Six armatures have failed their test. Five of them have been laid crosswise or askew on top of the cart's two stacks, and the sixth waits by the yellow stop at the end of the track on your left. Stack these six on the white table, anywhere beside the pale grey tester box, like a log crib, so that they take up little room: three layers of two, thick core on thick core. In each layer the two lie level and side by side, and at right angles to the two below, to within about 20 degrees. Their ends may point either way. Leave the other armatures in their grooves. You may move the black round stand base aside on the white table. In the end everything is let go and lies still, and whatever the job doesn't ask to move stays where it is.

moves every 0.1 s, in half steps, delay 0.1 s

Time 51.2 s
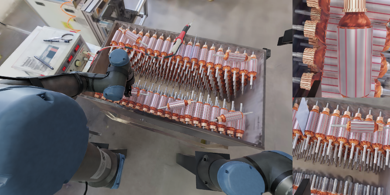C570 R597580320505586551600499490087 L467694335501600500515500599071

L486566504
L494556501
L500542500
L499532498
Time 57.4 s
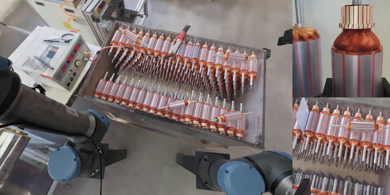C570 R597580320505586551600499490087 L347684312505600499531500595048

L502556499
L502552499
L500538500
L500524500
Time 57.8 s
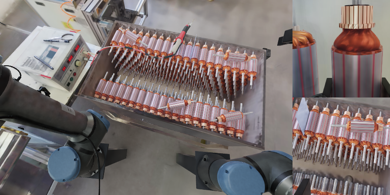C570 R597580320505586551600499490087 L347692312505600498532500595048

L500520500
L500512500
L500506500
L500502500500500500514
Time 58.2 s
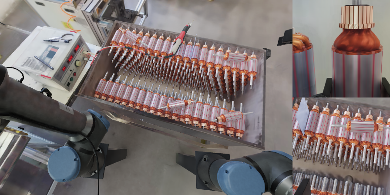C570 R597580320505586551600499490087 L347694312505600498532500595048

L500502500500500500506
L500502500500500500506
hold
hold
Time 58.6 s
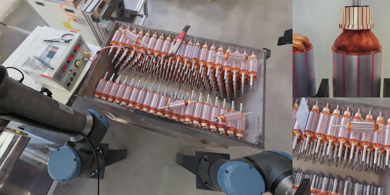C570 R597580320505586551600499490087 L347694312504600498532500595054

hold
hold
L500484500
L500470500
L502440499
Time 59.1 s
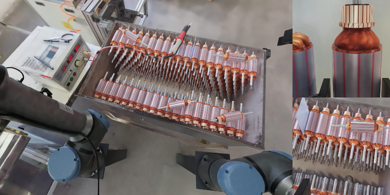C570 R597580320505586551600499490087 L347692312505600498532500595054

L504424500
L529412496
L549416493
L586412487
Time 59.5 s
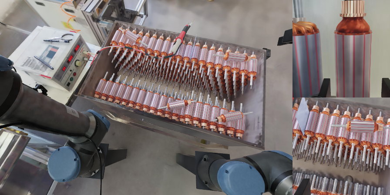C570 R597580320505586551600499490087 L353677311505600498532500595054

L605408485501502502500
L629412483501506502518
L634422485501508502518
L640432493501508502518
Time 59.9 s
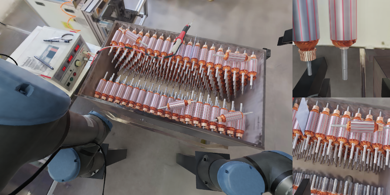C570 R597580320505586551600499490087 L376662308504600498535500594069

L639434500501508502506
L640442526501510502500
L636450547500510500500
L624464584501510502500
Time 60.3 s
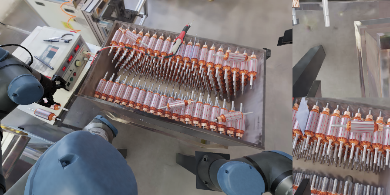C570 R597580320505586551600499490087 L398653312503600498540500592072

L612474600503508501500
L601484619503510501500
L596486623500508500500
L595490626500508500500
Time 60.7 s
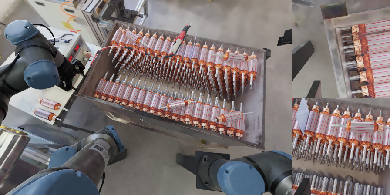C570 R597580320505586551600499490087 L419649334503600498545500589072

L595490626501508502500
L594490624503510501500
L595490626501510502500
L594490624500508500500
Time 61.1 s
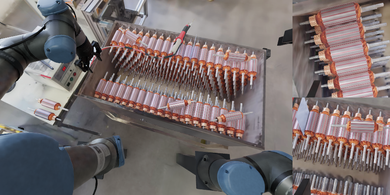C570 R597580320505586551600499490087 L434647353502600499550500587072

L595490626501508502500
L594490624501508502500
L595492626501508502500
L594492624500508500500
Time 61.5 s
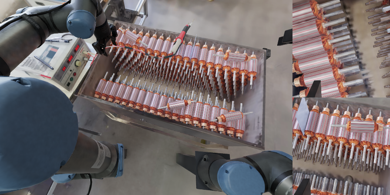C570 R597580320505586551600499490087 L451646376501600499554500584072

L594492624500508500500
L593490620500508500500
L592492618500508500500
L575500602501508502500
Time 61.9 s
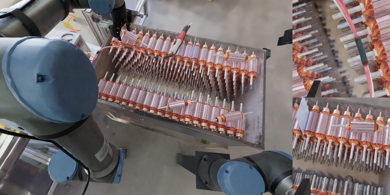C570 R597580320505586551600499490087 L469644400501600499558500581072

L563510590501506502500
L536534563
L518552549
L500554524
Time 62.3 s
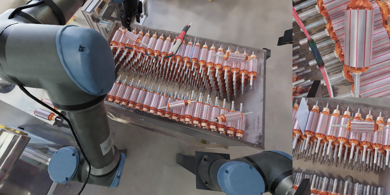C570 R597580320505586551600499490087 L476649410500600499560501580072

L497542517
L496520506
L497512503
hold
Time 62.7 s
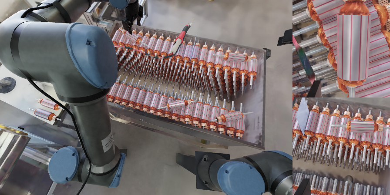C570 R597580320505586551600499490087 L476654412500600500560500580072

hold
L490514507500502500500
L482526513
L471554522500504500500
L465570529500504500500
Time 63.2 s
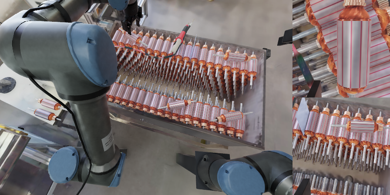C570 R597580320505586551600499490087 L472660415500600500561500579072

L474580521
L487576510
L500558500
L500544500
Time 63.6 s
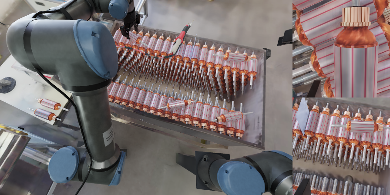C570 R597580320505586551600499490087 L470671417500600500562500578072

L500520500
L500510500
L500498500500502500460
L500496500500502500460
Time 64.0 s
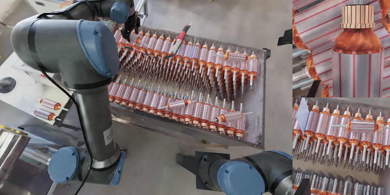C570 R597580320505586551600499490087 L470674417500600499562500578064

L500492500500500500460
L501490502500500500460
L499490503502500499460
L500490504502500499460
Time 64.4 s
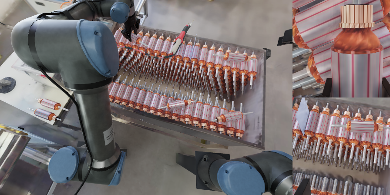C570 R597580320505586551600499490087 L470674417500600499563501578048

L500492504502500499460
L502490504
L502492504
L501494502
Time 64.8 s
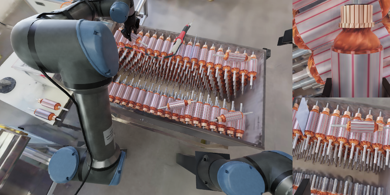C570 R597580320505586551600499490087 L470674417500600499563501578048

L501494502
L501496502
hold
hold
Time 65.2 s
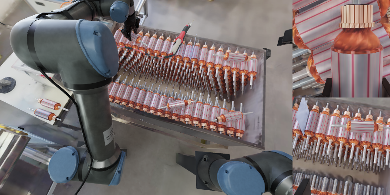C570 R597580320505586551600499490087 L470673417500600499563500578048

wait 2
L500486500
L500470500
L499434498
L499410498
L491402486
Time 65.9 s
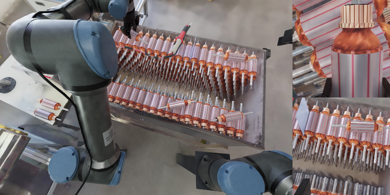C570 R597580320505586551600499490087 L470661417500600499563500578048

L484412474
L465440448500504500490
L453462431500506500490
L435492402500508500490
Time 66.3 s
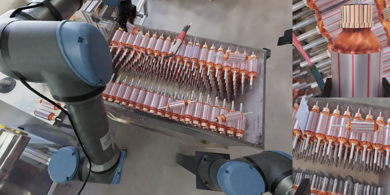C570 R597580320505586551600499490087 L463650408501600500565500576048

L426504387500510500490
L417514371500510500490
L417514373500510500490
L417514373500510500490
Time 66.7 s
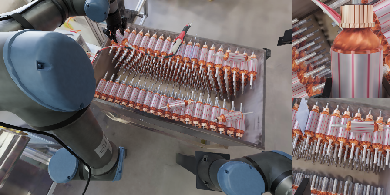C570 R597580320505586551600499490087 L449652385501600500569500572048

L417516371500512500490
L414516370500512500490
L417516371500510500490
L417516371498510501490
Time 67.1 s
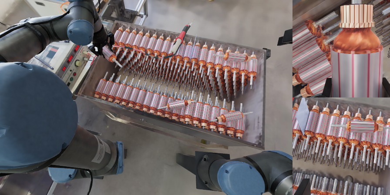C570 R597580320505586551600499490087 L436654365501600500573500568048

L417516371498510501490
L417516371500510500490
L417516371500510500490
L417516371500510500490
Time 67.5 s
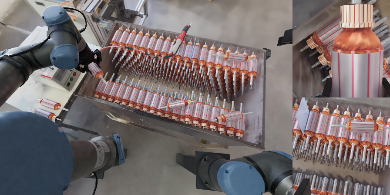C570 R597580320505586551600499490087 L421657342501600500578500563048

L417516371500510500490
L416518369499510498490
L418518370497512499490
L410518376498516501490
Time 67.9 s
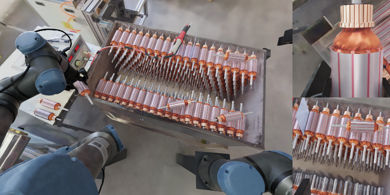C570 R597580320505586551600499490087 L404659316501600500582500557048

L403518384499520503490
L384522406497530503490
L376526423495538504490
L363528460494550507490
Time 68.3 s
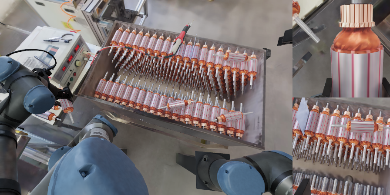C570 R597580320505586551600499490087 L386662302498600499590502543048

L357528482495556509490
L351528511496562511490
L349526517497564512490
L363528523499560512490
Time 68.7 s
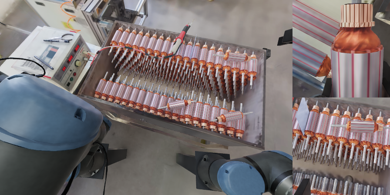C570 R597580320505586551600499490087 L360667301491600499599509508048

L378528521500556509490
L404528520500546504490
L417528521499540503490
L446522516500528500490
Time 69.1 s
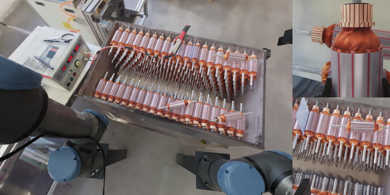C570 R597580320505586551600499490087 L339672306486599503596514474048

L461518511500520500490
L485510505500508500490
L494506501
hold
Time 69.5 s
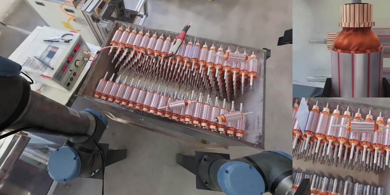C570 R597580320505586551600499490087 L336673307486599504594514469048

L501504497
L502504499
L502504499
L502504499
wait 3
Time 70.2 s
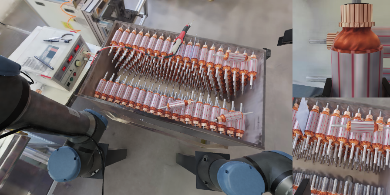C570 R597580320505586551600499490087 L336673307486599504594514469048

hold
L500516500
L502532499504500498490
L502544499
L500542500
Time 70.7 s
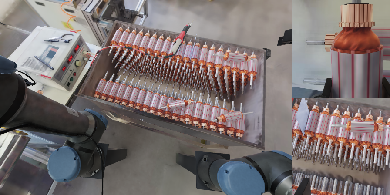C570 R597580320505586551600499490087 L336679307487599505594514469048

L500534500
L500528500
L500514500
L500508500
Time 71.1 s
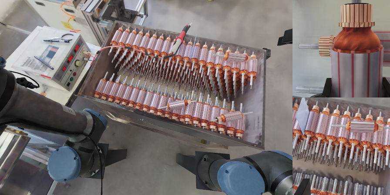C570 R597580320505586551600499490087 L336683307487599505594514469048

L500502500500500500514
L500502500500500500506
L500500500500500500506
hold
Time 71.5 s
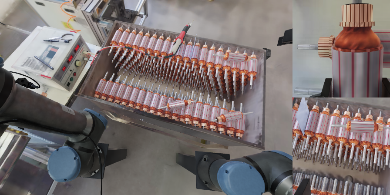C570 R597580320505586551600499490087 L336683307487599505594514469055

hold
hold
hold
hold
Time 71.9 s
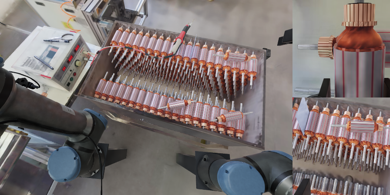C570 R597580320505586551600499490087 L336683307487599505594514469054

L502486499
L504470498
L512444497
L518428496
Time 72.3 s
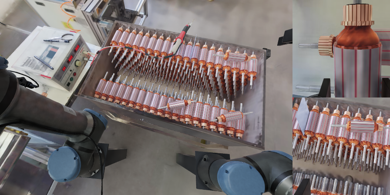C570 R597580320505586551600499490087 L337677306487599505594514469054

L545424493
L566430490
L597452491501508497518
L610464496503514497518
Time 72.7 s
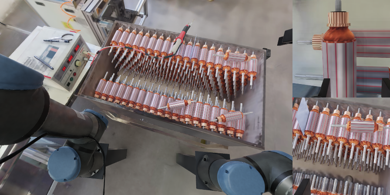C570 R597580320505586551600499490087 L347666305487599505594514468054

L633484503505522496518
L645490504505524496505
L656498505504528494500
L656498505506530493500
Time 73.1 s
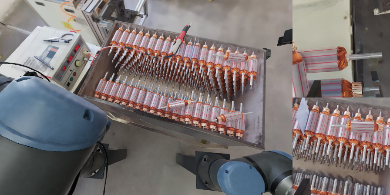C570 R597580320505586551600499490087 L376663305492599510588511453071

L656500505506530493500
L656500505506528493500
L656502505503528492500
L658504504503528492500
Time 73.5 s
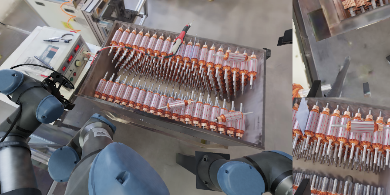C570 R597580320505586551600499490087 L404663306499599513578509439071

L656508505503530492500
L658508504503528492500
L656510505503528492500
L656508505503528492500
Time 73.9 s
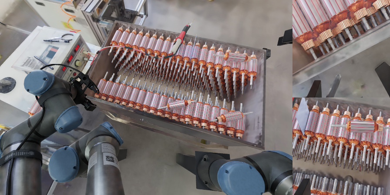C570 R597580320505586551600499490087 L428664307505599515568507427071

L656510505502528490500
L658510504500528491500
L657508507500528491500
L656508505501528493500
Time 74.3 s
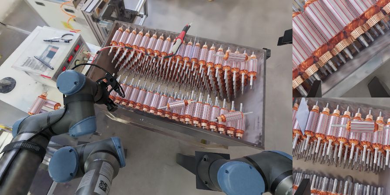C570 R597580320505586551600499490087 L460666309514598514553505415071

L656508505500528491500
L656510505500528491500
L656510505500528491500
L656508505500528491500
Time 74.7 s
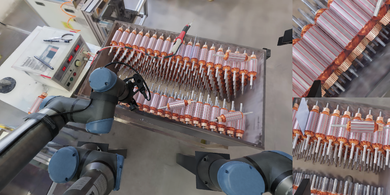C570 R597580320505586551600499490087 L484668309520597512539503408071

L656508503498528492500
L654508504498528492500
L638518503499524494500
L621528504499520494500
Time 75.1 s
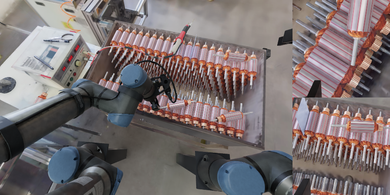C570 R597580320505586551600499490087 L514670310527596507522501402071

L590548505498512496500
L571562505498508496500
L539558504
L523544503
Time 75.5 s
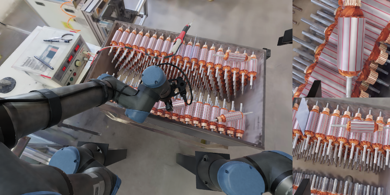C570 R597580320505586551600499490087 L525679311529596505517500401071

L509520500
L504510500
hold
hold
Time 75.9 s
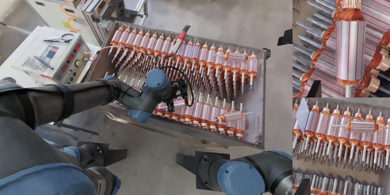C570 R597580320505586551600499490087 L526681311529595505517500401071

hold
L508510503501502502500
L517520503
L535544508499506503500
L544558510499506503500
L547572511499506503500
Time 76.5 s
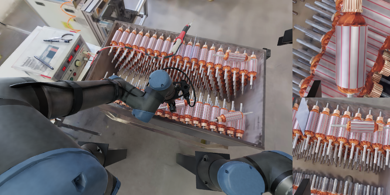C570 R597580320505586551600499490087 L531687313528596504514500401071

L543572507
L530568504
L523560503
L512544501
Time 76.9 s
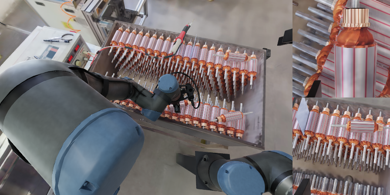C570 R597580320505586551600499490087 L537699314528596504513500401071

L510534502
L504516500
L502508499
L499498498500502500460
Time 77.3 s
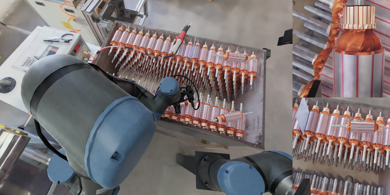C570 R597580320505586551600499490087 L539704314528596504513500401071

L500496500500502500460
L500492500500502500460
L500490500500500500460
L501492502500500500460
